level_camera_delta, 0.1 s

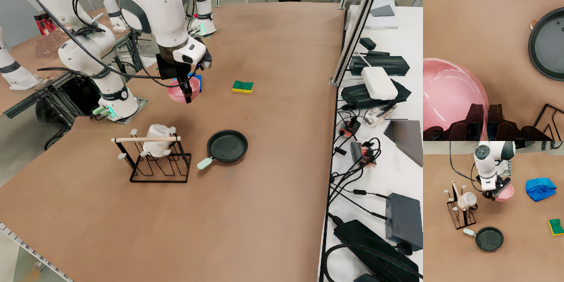R -145 433 609, -7 98 19, 34 20 -92, 4. Camera 641, -9 75 66, 99 12 0

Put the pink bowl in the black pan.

R522508462501499501496
